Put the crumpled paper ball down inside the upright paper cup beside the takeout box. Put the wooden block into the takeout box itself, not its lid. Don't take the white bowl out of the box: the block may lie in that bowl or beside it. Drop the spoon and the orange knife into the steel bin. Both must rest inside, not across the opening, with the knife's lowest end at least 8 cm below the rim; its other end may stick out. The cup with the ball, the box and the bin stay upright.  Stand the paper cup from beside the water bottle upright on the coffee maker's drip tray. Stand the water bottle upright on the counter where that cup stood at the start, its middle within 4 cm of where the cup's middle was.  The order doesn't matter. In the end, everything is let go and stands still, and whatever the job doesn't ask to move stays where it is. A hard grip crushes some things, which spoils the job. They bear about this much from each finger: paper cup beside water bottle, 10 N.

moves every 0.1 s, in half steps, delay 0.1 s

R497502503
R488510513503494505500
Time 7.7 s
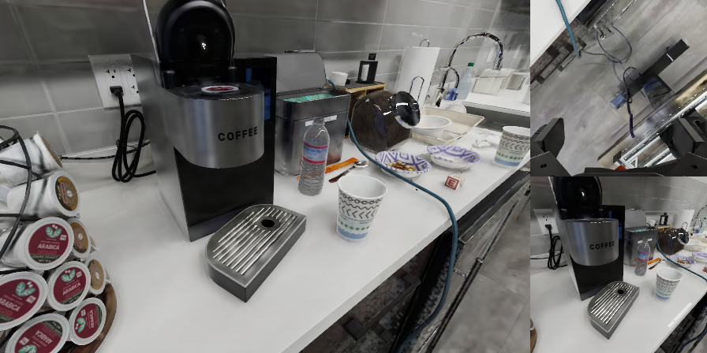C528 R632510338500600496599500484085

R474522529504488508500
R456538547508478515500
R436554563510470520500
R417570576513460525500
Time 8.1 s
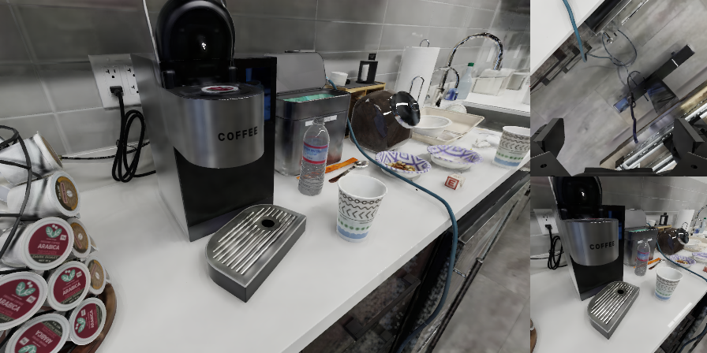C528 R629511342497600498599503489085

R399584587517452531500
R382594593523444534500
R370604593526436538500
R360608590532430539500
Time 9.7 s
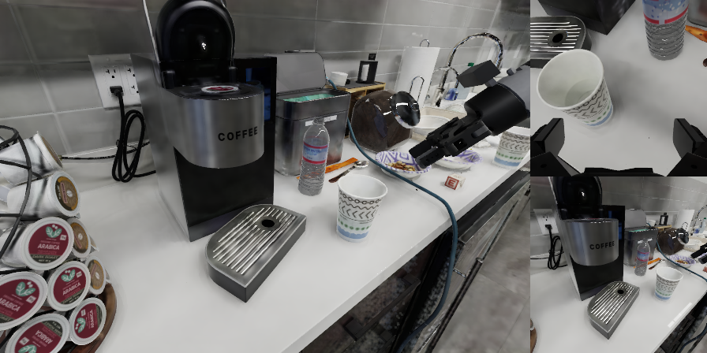C528 R570551361429570513534518592085

R450528434537456522500
R462522442530466518500
R475518454521476513500
R484514470514484509500
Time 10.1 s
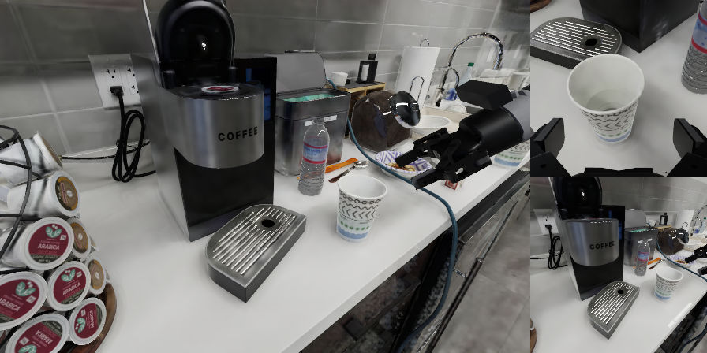C528 R563554354421560510515504599085

R492510481507490504500
R496508486503494503500
R499508491
R498506493
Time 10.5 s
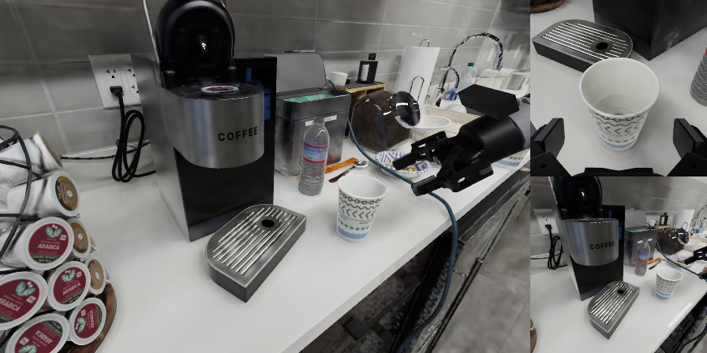C528 R562555352419557508510500599085

R500506494
R501504496
hold
hold
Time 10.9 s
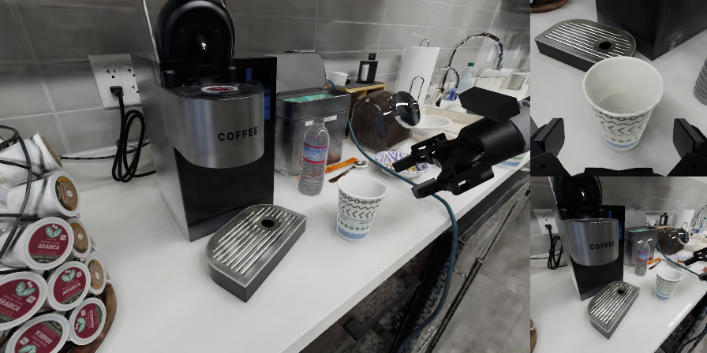C528 R561556351418557508509500600085

hold
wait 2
R492508504500502506500
R488518505502502513500
R481528507502500520500
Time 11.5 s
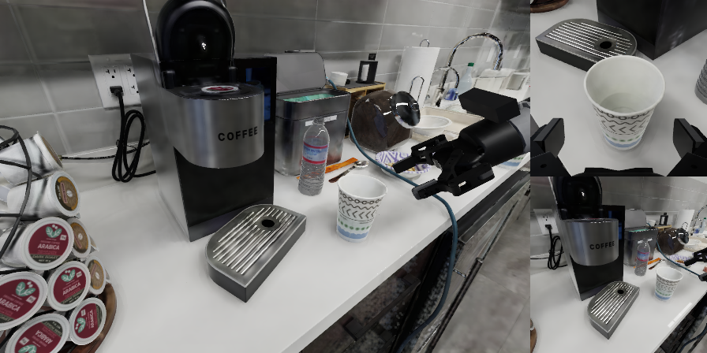C528 R561556351418557508509500600085

R477534505503500524500
R475538505502500528500
R475538505502500528500
R475540505504500528500
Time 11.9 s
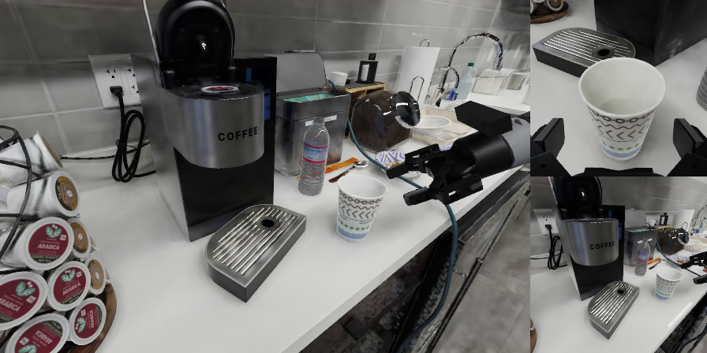C528 R559560352413549508509500600085

R475540505504500528500
R473540504504500528500
R473538504503500530500
R472538504503500530500
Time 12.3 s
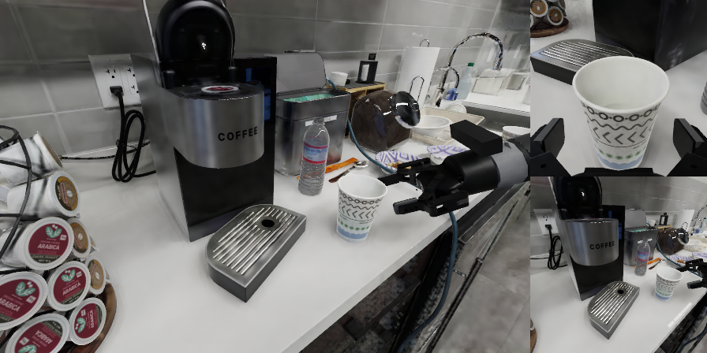C528 R556565352408538509510500600085

R472536504503500530500
R470536503503500524500
R468536502503500518500
R467536504502498513500
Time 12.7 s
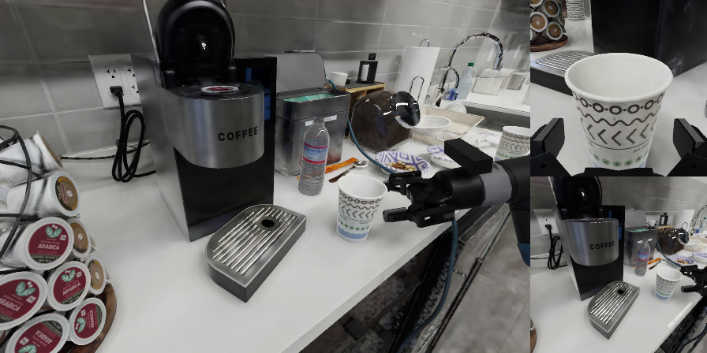C528 R552569353404527510510500599085

R463532503501498509500
R461530504
R459528504
R463522505
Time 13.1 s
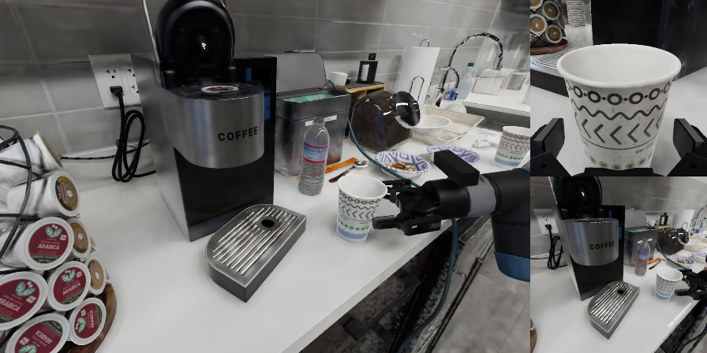C528 R548573354403523509509500600085

R467516504
R476510503
R480506502
R487502502
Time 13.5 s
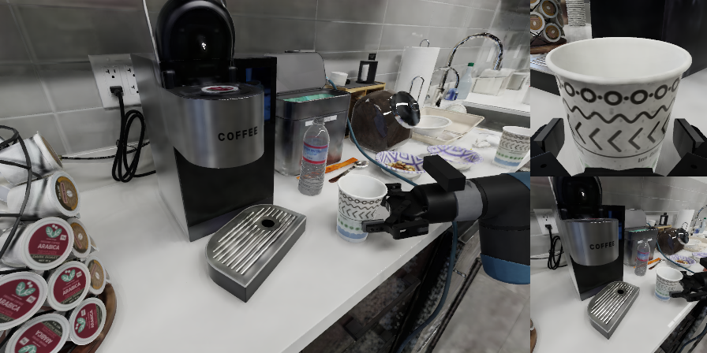C528 R544575354403522509509500600085

R491502501
R493500502500500500491
R496500501500500500491
R497500501501500498491
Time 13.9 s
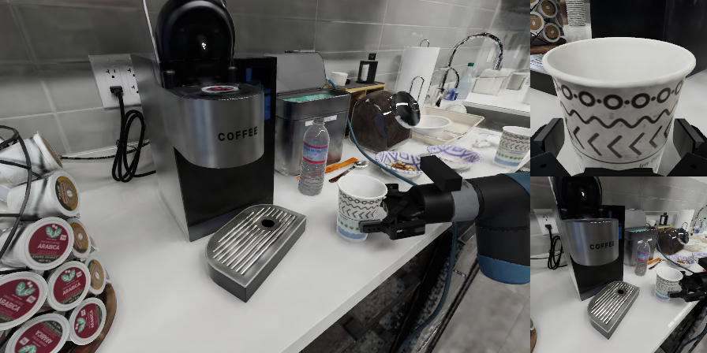C528 R543575354403522509509500600085

hold
hold
hold
hold
